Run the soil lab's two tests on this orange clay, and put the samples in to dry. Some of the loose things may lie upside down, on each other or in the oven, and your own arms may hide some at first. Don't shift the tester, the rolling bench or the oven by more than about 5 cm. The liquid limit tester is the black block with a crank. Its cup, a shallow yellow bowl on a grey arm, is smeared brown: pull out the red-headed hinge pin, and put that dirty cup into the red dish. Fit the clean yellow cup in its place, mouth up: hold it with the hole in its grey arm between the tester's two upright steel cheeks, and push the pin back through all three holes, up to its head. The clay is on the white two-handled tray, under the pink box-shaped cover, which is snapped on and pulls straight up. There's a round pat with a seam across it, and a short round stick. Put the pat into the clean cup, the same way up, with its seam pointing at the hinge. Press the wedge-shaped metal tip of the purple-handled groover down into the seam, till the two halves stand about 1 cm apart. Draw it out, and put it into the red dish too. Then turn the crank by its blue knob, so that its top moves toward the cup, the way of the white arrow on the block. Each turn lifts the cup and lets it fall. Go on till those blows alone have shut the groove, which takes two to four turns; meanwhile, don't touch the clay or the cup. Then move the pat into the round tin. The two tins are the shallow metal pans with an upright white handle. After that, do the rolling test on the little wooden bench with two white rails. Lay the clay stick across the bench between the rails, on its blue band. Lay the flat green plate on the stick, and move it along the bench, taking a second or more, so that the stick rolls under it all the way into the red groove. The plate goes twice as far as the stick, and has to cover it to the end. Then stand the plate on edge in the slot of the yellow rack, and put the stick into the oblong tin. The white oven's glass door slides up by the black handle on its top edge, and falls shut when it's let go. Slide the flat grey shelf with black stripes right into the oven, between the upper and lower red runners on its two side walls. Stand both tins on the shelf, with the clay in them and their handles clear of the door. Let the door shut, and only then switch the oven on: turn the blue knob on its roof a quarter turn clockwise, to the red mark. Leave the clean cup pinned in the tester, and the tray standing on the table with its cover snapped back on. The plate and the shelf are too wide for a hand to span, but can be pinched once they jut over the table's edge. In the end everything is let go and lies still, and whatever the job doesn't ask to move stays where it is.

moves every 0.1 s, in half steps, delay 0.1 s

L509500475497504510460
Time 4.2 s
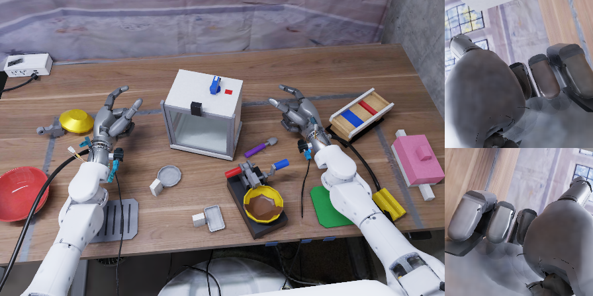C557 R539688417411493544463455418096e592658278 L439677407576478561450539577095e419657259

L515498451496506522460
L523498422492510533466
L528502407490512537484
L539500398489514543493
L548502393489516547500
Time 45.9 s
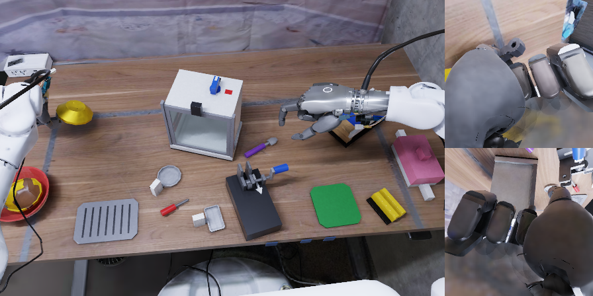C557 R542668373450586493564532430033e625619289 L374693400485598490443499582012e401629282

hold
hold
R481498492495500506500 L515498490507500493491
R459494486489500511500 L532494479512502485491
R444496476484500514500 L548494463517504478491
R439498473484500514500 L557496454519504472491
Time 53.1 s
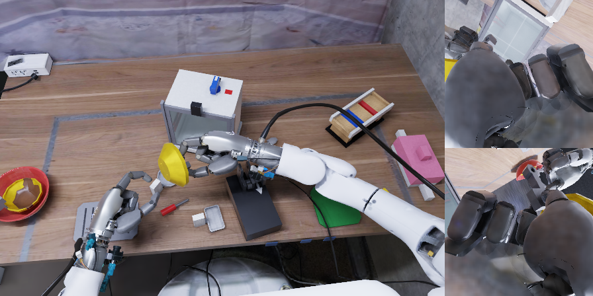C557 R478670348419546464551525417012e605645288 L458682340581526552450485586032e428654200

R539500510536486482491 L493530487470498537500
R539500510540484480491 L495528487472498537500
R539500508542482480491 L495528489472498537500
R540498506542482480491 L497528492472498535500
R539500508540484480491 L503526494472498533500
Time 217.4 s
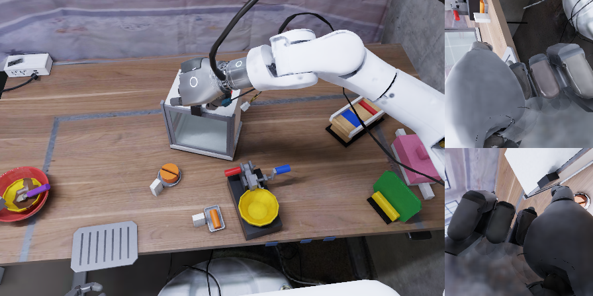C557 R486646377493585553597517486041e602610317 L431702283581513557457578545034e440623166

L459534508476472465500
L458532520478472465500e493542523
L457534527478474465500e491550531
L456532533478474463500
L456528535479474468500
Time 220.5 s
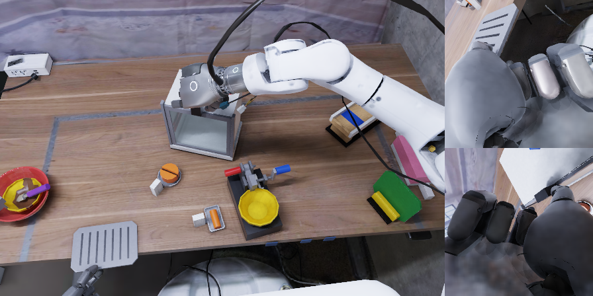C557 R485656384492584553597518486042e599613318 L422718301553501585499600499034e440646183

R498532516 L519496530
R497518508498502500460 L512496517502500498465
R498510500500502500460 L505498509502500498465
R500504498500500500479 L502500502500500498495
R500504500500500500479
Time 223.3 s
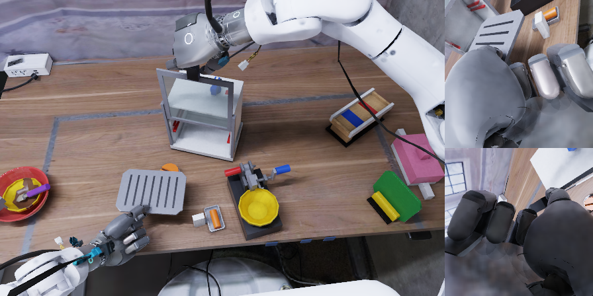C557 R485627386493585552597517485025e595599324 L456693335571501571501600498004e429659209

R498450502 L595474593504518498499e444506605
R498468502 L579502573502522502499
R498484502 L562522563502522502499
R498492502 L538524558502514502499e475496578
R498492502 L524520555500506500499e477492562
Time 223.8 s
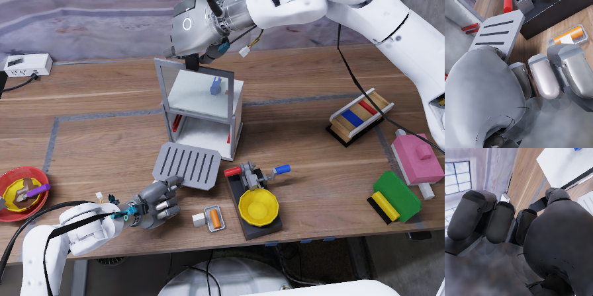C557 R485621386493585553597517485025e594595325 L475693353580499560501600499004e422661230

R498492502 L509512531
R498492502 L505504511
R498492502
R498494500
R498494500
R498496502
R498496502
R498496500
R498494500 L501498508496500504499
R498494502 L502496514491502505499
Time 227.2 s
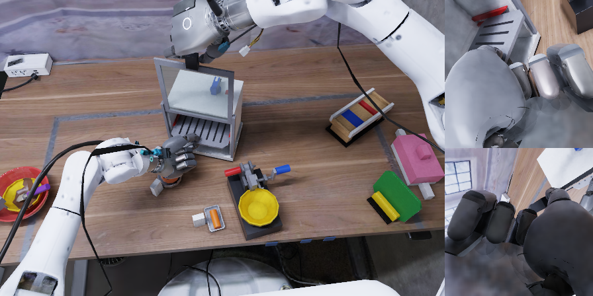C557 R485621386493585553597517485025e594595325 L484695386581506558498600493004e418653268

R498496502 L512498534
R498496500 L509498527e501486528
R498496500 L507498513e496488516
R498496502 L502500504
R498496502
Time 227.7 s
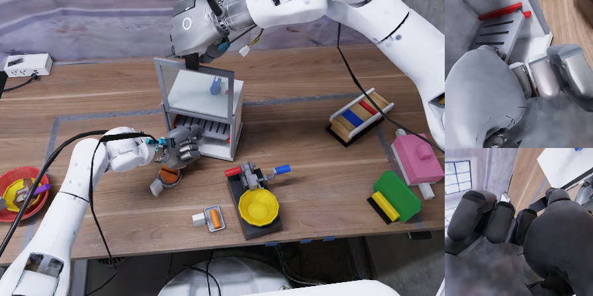C557 R485621386493585553597517485025e594595325 L486695392581506558498600494004e420651275

R498496500
R498496500
R498496502
R498496502
R498496500
R498496500 L500500500500500500524
R498496502 L500500500500500500524
R498496502 L500500500500500500515
R498496500
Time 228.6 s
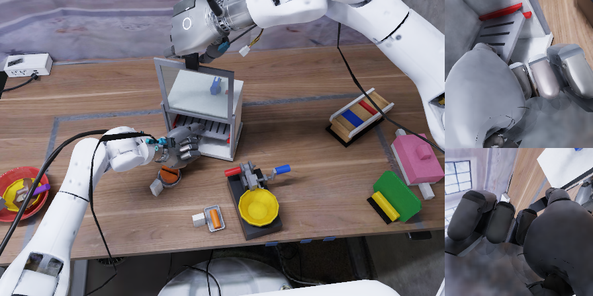C557 R485621386493585553597517485025e594595325 L486695393581505558498600494020e419651274

R498496500
R498496502
R498496502
R498496500
R498496500
R498496502 L476500483
R498496502 L451498467
R498496500 L426490444506500503513
R498496500 L419484429510500505513
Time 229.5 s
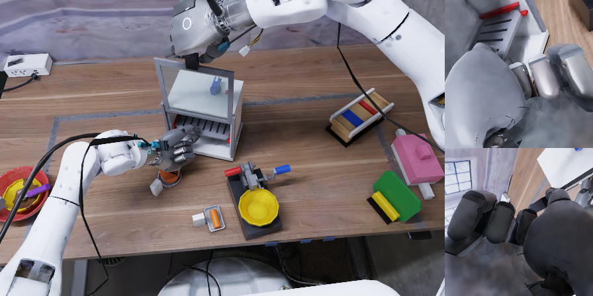C557 R485621386493585553597517485025e594595325 L479693387582504558498600496027e414650266

R498496502 L432460408525498511507
R498496502 L447440396540498516500
R498496500 L464438387544500519500
R498496500 L468450388542500521500
R498496502 L464472404540498524500
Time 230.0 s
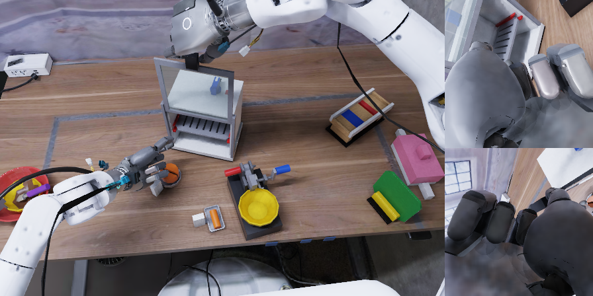C557 R485621386493585553597517485025e594595325 L466678370581495559486596526033e403649239

R498496502 L459494417537496530500
R498496500 L455516431531492534500
R498496500 L456528441528492535500
R498496502 L455542453526492537500
R498496502 L452550461526490537500
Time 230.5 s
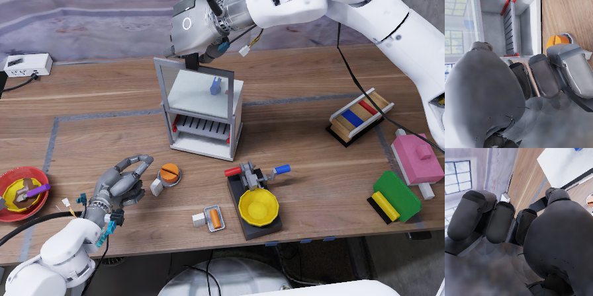C557 R485621386493585553597517485025e594595325 L454675355578499562457572554033e402643212

R498496500 L449560466524488537500
R498496500 L449564470522488537500
R498496502 L450566474520488540500
R498496502 L450562478518486542500
R498496500 L460558478513488544500e529520491
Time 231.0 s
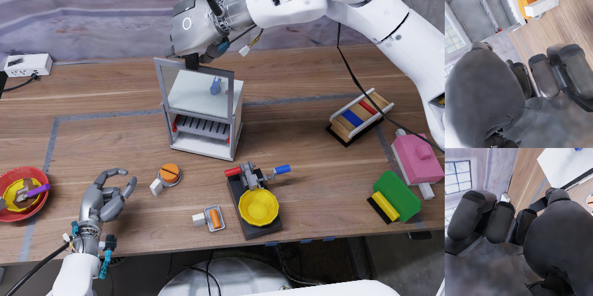C557 R485621386493585553597517485025e594595325 L439688348568513572429533562033e407643204

R498496500 L466552478511490545500e527518493
R498496502 L489540475497490544500
R498496502 L509530473485492545500
R498496500 L537506472478496538500
R498496500 L547498473472498533500
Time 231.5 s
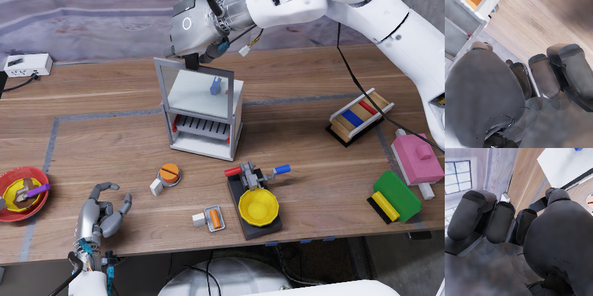C557 R485621386493585553597517485025e594595325 L436697343554539575417506556033e410645202

R498496502 L552498488477498524500
R498496502 L548504503484500516500
R498496500 L531502509493500505500
R498496500 L515494510
R498496502 L504496504
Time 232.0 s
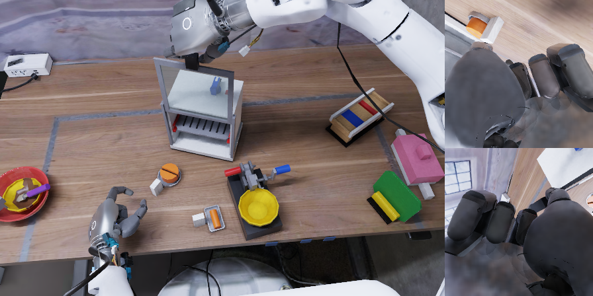C557 R485621386493585553597517485025e594595325 L445698341545558568416501555033e411646204

R498496502
R498496500
R498496500
R498496502
R498496502
R498496500 L507510513
R498496500 L516520524
R498496502 L522530537
R498496502 L525532543
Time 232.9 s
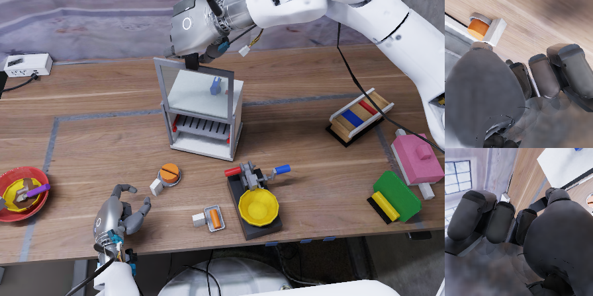C557 R485621386493585553597517485025e594595325 L447700344545557568416501555033e413649206

R498496500 L525532545
R498496500 L526530541
R498496502 L520524534
R498496502 L517518528
R498496500 L508510517500500500465
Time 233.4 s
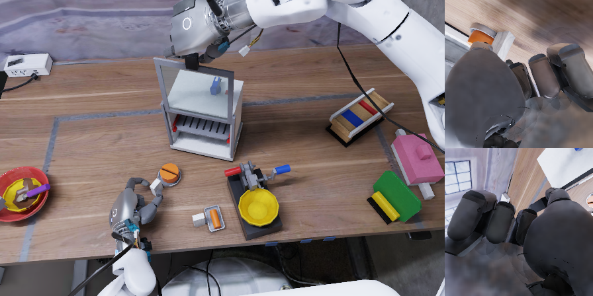C557 R485621386493585553597517485025e594595325 L453708353545557568416501554033e418656215

R498496500 L503504506500500500465
R498496502 L500502502500500500491
R498496502 L500502500500500500491
R498496500 L500502500500500500491
R498496500
R498496502
R498496502
R498496500
R498496500
R500496502
R500496502
R498496500
R498496500 L500476500
R498496502 L502452500
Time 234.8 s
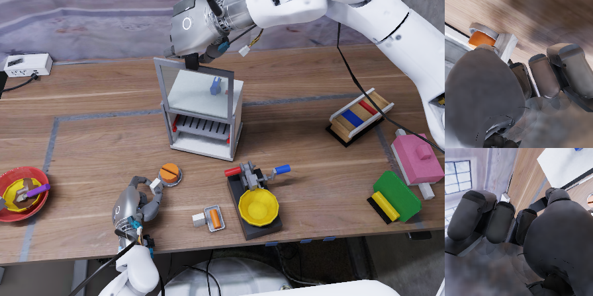C557 R485621386493585553597517485025e594595325 L454708354545558568416501554012e420658217

R498496502 L530426503
R498496500 L556418506502498500491
R498496500 L593416510502496498491
R500496502 L615416515502494496491
R500496502 L619422519505496494491
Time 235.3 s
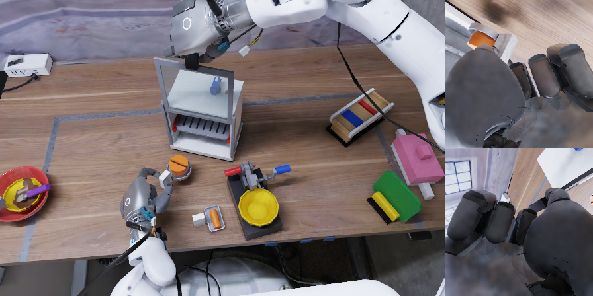C557 R485621386493585553597517485025e594595325 L465694354541560569414500552012e425661220

R498496500 L610428522505496494491
R498496500 L579454535e579524551
R498496502 L558472544e563516545
R500496502 L523490529
R498496500 L509492513
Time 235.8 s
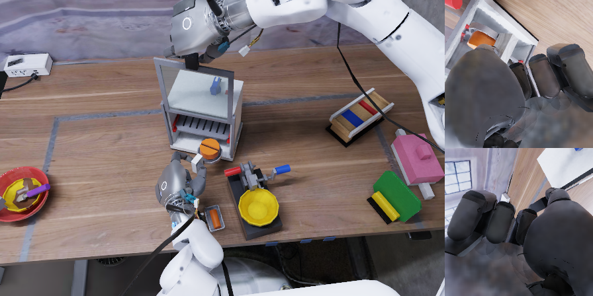C557 R485621386493585553597517485025e594595325 L484684361541558570413501550012e442667231

R498496500 L498494504
R500496502 L498496502
R500496502 L498496502
R498496500 L498496502
R498496500 L498494502
R498496502 L498494502
R498496502 L498496502
R498496500 L498496502
R498496500 L498496502
R500496502 L498494502
R500496502 L498494502
R498496500 L498496502
R498496500 L498496502
R498496502 L498496502
R498496502
R498496500
R498496500
R500496502
R500496502
R498496500
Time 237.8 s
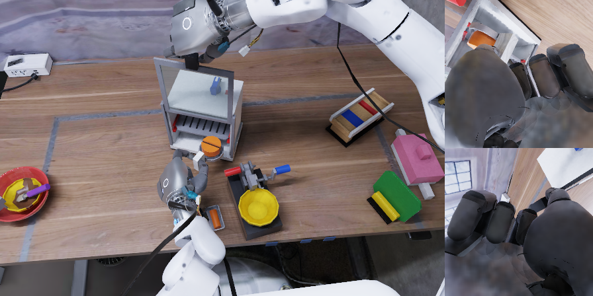C557 R485621386493585553597517485025e594595325 L485684362541558571413501550012e444668233

R498496500
R500496502
R500496502 L504498515502492500491
R498496500 L507496531504486500491
R498496500 L517498544502488500491
R498496502 L519500550502492500491
R500496502 L518498554
R498496500 L516498556
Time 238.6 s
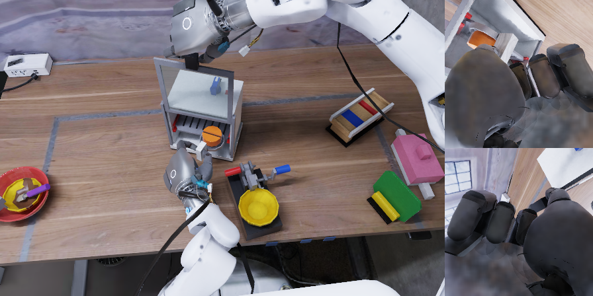C557 R485621386493585553597517485025e594595325 L487683370535557575409499542012e453668239

R498496500 L514498556e532496540
R500496502 L514498556e534494538
R500496502 L516502554
R498496500 L516502554
R498496500 L515498550
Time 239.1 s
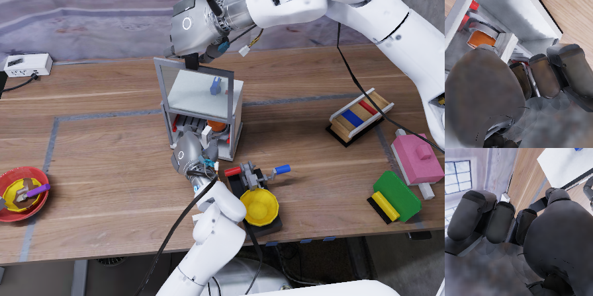C557 R485621386493585553597517485025e594595325 L490684384534556575409499542012e460667249

R498496502 L513500544
R500496502 L509504531
R498496500 L506508521
R498496500 L505506509498500500517
R500496502 L504504502498500500517
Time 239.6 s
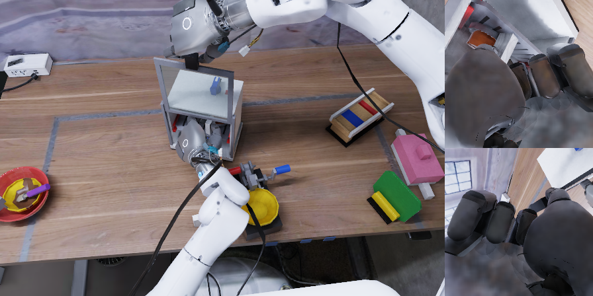C557 R485621386493585553597517485025e594595325 L491684391534556575409499542012e462665255

R500496502 L504502500500502498511e509500493
Le507500493
L502504498
L502502498
hold
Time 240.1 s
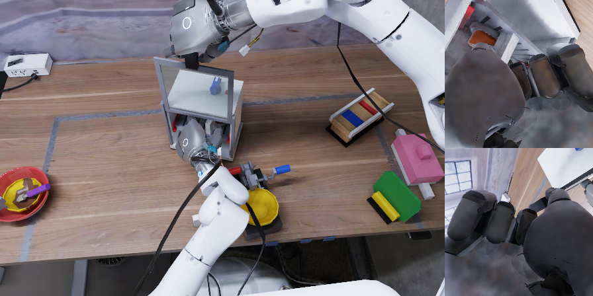C557 R485620386493585553597517485025e594595325 L492684391535556575409500542022e462665254

hold
L502504498
L502504498
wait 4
L489498473
L476492447
L463498417498508502512
L458506401498516502512
L450520384500532504506
L447532374498546504500e330474359
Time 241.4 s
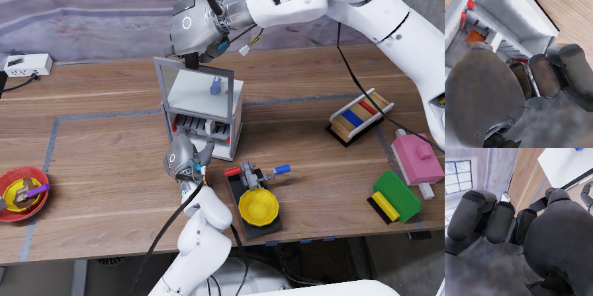C557 R485620386493585553597517485025e594595325 L486682373545554571415501553033e445665237

L440542369497550506500e321438356
L440542371497550506500
L439546373495550508500
L439544375497550508500
L446544384497548508500
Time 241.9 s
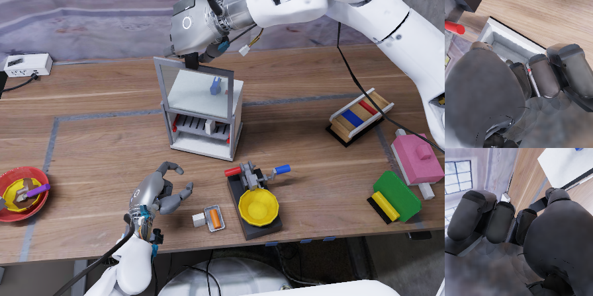C557 R485620386493585553597517485025e594595325 L475688344572554544447500585033e409648213

L448552390495544510500
L469550418495534508500
L488548442495526506500
L499528472498514502500
L497514492e502500498
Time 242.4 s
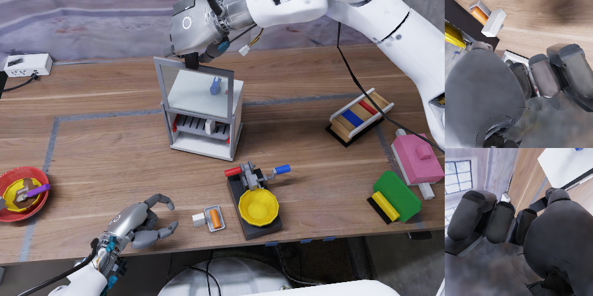C557 R485620386493585553597517485025e594595325 L470697327579557523471500596033e395631208

L498504498
hold
hold
hold
hold
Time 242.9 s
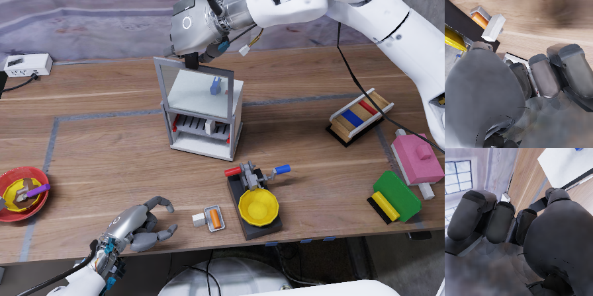C557 R485620386493585553597517485025e594595325 L470697327579557523472500596033e396632209

L514512504
L527522509
L541530514
L546532517
L546530517
L544528517
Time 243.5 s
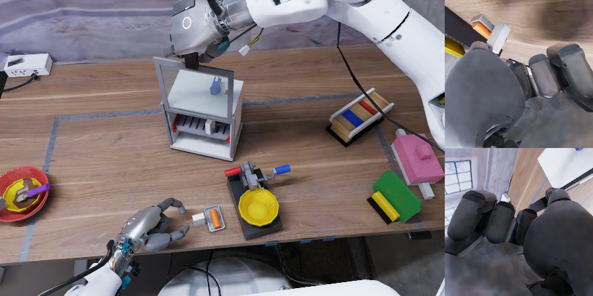C557 R485620386493585553597517485025e594595325 L477704328579557523472500596033e399639210

L534522516
L529518513
L515510510500498500465
L506504505500500500465
L500502502500500500491
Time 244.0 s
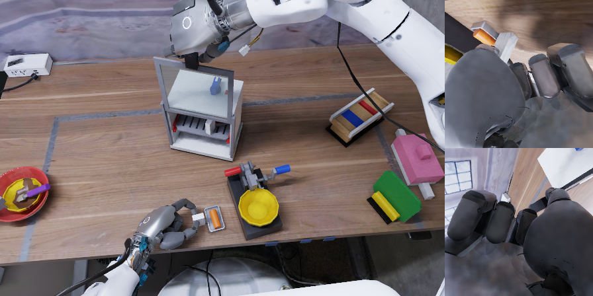C557 R485620386493585553597517485025e594595325 L484708331579557523472500596012e404645213

L500502500500500502491
L500502500500500502491
hold
hold
hold
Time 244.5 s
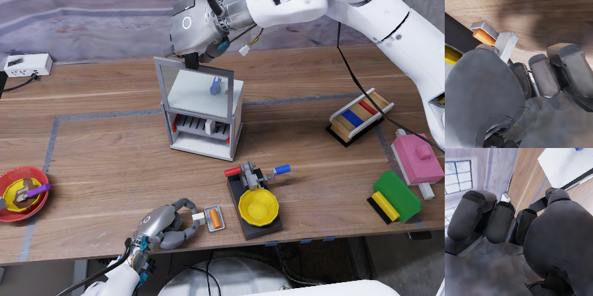C557 R485620386493585553597517485025e594595325 L484708331579557523472500596012e404645212

hold
L500478500
L500454500
L498442504500486498491
L495446508500472498491
L492456521500460498491
L486458539500452498491
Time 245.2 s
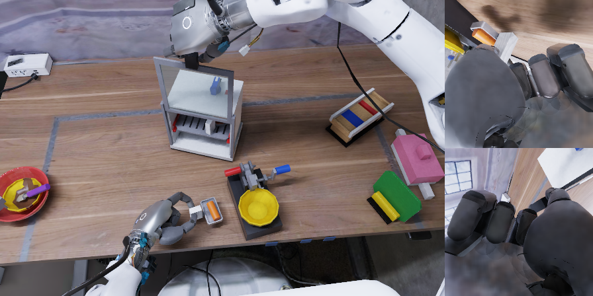C557 R485620386493585553597517485025e594595325 L482699333574559533459500591012e407645208

L478456558500448496491
L477448568503448494491
L473442580505448494491
L475440582503448494491
L477442578505448494491
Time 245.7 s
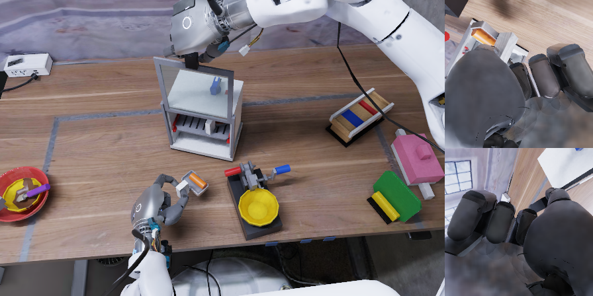C557 R485620386493585553597517485025e594595325 L473691347551560562423500564012e429658209

L482442574504450496491
L492464555502456496491
L501472542504460496491
Re498498502 L508488521502478496491e579502529
L515500528500490496491e553498528
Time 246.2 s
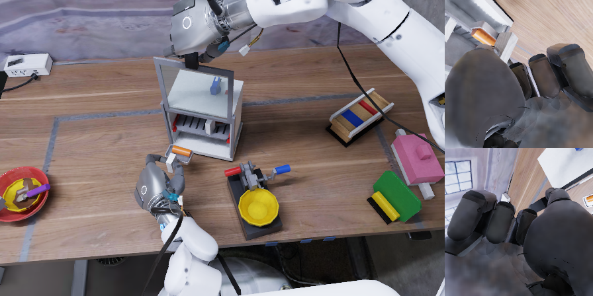C557 R485620386493585553597517485025e594595325 L468682360524558578405499530012e456667223

Re498498502 L506502521e521500524
Re498498502 L502498514e500502520
L501500524500494500491
L502500522
L504496515
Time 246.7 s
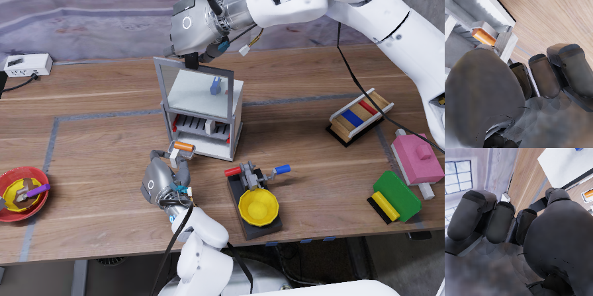C557 R485620386493585553597517485025e594595325 L470683364521558579403500525012e462667228

L500496504
hold
hold
hold
Re498498502 Le492502501
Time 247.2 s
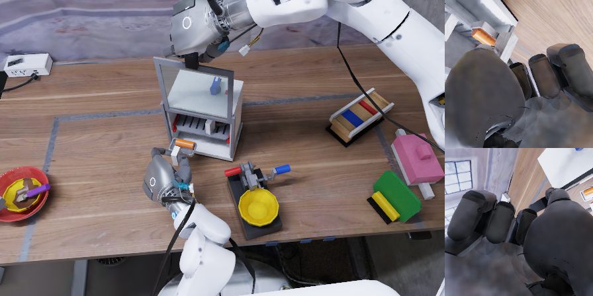C557 R485620386493585553597517485025e594595325 L470683365520558579403500525012e463667231

Re498498502 Le485502506
L500496516502496500491
Re498498502 L500494518e506500521
L507496527500494500491
L508496539
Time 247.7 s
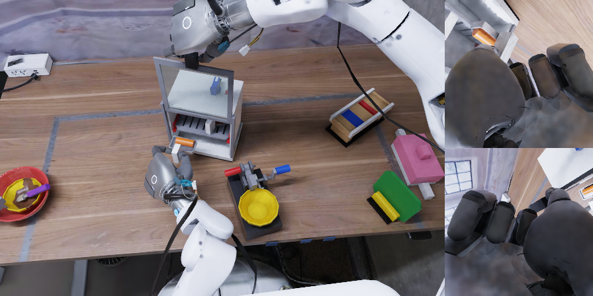C557 R485620386493585553597517485025e594595325 L470683367519558579403501522012e463667234

L514494552
L512494556
L512496556
L512496556e527488545
L512496556e527486545
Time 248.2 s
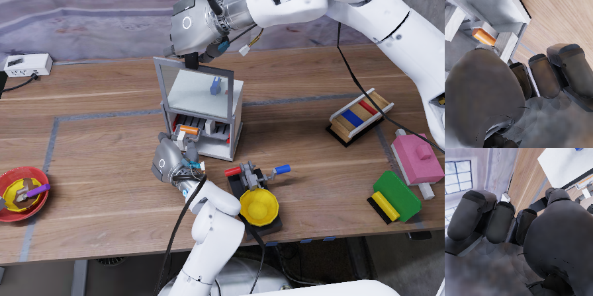C557 R485620386493585553597517485025e594595325 L473683379517558579402500521012e468666245

L514500554
L512498554
L511496549
L509496543
L507502531
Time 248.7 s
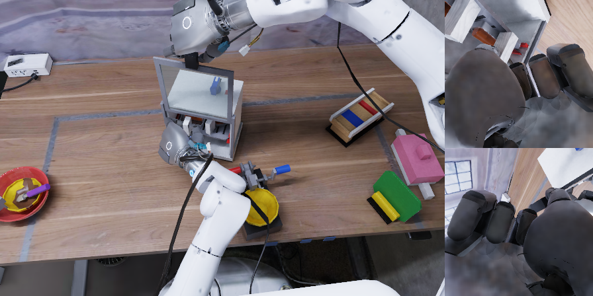C557 R485620386493585553597517485025e594595325 L476684391517558579402500521012e473663255

L504504521
L501504510500498500516
L502504504500498498516
L502504502500500498511
hold
